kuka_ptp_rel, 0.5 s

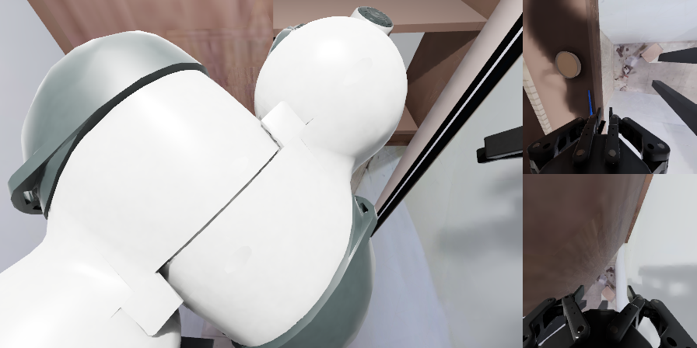R joints -5 -70 -16 -161 -10 119 -13, 311 -355 1769, 47 0 -88, 1 -100 1, 89. L joints -73 45 48 -90 -18 124 62, 616 -106 1535, 20 21 -96, -98 -3 -21, 21. Camera 61 -20 2045, 60 7 -80, 7 -100 -4

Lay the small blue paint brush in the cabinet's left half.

R: GRIP(89.2)
L: PTP_REL {A1 2.35, A2 6.62, A3 1.00, A4 7.25, A5 3.16, A6 -3.07, A7 -1.33}
L: GRIP(20.2)
